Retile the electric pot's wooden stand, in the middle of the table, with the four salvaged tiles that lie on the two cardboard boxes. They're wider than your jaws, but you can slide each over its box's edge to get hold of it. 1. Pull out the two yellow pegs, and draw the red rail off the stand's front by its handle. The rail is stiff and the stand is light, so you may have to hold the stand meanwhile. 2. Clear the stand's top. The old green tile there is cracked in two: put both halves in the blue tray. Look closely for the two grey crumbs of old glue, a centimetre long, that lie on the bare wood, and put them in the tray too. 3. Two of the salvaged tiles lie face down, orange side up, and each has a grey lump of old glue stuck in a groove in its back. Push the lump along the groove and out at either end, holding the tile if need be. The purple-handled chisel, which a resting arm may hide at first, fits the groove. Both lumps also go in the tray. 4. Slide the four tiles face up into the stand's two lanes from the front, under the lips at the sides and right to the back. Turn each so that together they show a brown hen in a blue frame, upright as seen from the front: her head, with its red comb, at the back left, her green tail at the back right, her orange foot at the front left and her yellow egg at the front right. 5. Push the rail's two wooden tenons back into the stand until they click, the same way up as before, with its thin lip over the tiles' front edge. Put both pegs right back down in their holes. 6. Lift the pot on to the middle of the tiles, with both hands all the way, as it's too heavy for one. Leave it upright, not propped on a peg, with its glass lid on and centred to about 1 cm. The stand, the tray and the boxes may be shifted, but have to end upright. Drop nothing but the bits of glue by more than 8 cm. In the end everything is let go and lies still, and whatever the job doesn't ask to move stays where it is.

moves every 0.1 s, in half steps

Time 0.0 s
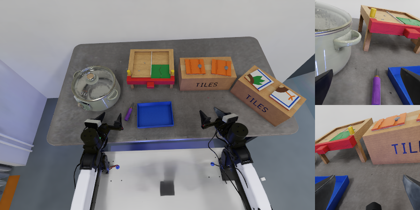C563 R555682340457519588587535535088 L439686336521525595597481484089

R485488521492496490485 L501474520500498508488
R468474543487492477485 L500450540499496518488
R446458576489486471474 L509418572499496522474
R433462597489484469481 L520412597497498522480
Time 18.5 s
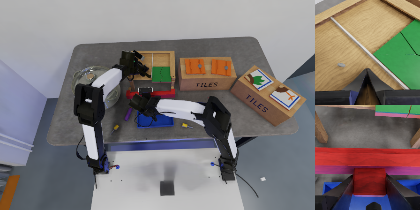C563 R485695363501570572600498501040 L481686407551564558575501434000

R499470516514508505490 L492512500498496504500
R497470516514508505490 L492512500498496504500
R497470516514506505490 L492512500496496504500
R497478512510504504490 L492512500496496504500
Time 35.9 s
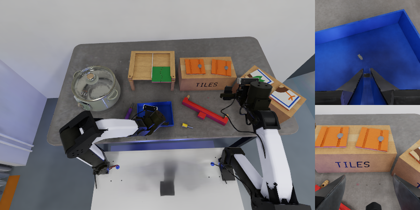C563 R579654354501554584600500498061 L491708342514574566598501478009

L504504498500502498518
L502506496500502498518
L502506496498502500514
L500504498
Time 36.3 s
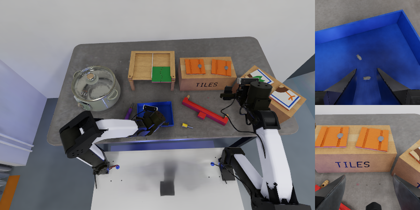C563 R579654354501554584600500498061 L491708342515574566598500478026

L500504498
hold
hold
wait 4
L508470510505492488500
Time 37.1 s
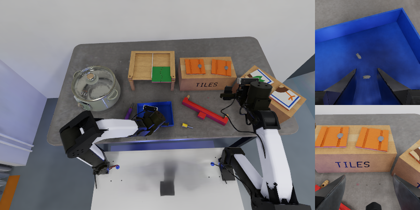C563 R579654354501554584600500498061 L492708342515574565598500478026

L517442521509486474500
L518442541514474453500
L511460557517462439500
L509468562517460431500
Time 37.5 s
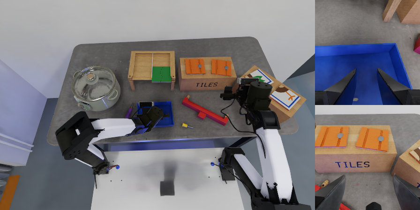C563 R579654354501554584600500498061 L494700350523563574596473494026

L511466565517460425500
L511462563518464421500
L509458560518468419500
L505456558518474417500
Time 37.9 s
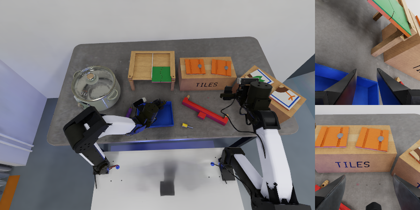C563 R579654354501554584600500498061 L495695361528545585577437508026

L501454556518478417500
L494456552518484419500
L488456547518490419500
L480464543515494427500
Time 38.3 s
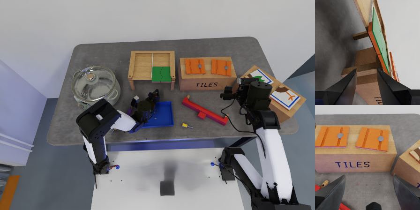C563 R579654354501554584600500498061 L493688373534517593530405507026

L478468539515498435500
L481480529512500453500
L485486523510500464500
L494492510505502480500
